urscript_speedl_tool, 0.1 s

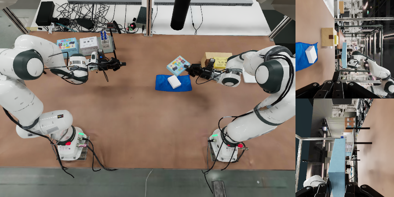R 279 914 639, -95 -1 30, -1 100 1, 27. L -143 907 658, 99 3 10, 3 -100 1, 0. Camera 1159, 2 91 40, 100 -2 0

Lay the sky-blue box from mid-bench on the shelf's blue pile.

speedl(in_tool([-0.060, -0.008, 0.098, 0.00, -0.33, 0.01]), a=5) # right
rq_move(254) # right
speedl(in_tool([-0.047, 0.005, 0.040, 0.01, -0.34, 0.01]), a=5) # left
rq_move(255) # left
